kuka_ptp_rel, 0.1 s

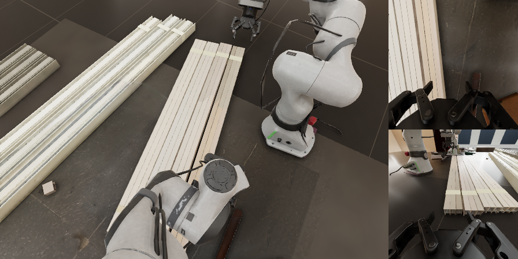R joints 92 -78 -119 -68 -29 71 -135, 385 -798 64, -24 79 -57, 96 29 0, 88. L joints -37 6 -42 -145 12 154 -12, 78 -24 103, 2 -8 -100, -98 -21 -1, 88. Camera 39 135 886, 27 -38 -88, -82 -57 0

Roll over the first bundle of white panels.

L: PTP_REL {A1 -0.31, A2 1.45, A3 1.37, A4 1.52, A5 1.79, A6 -0.01, A7 -0.54}
L: GRIP(87.9)
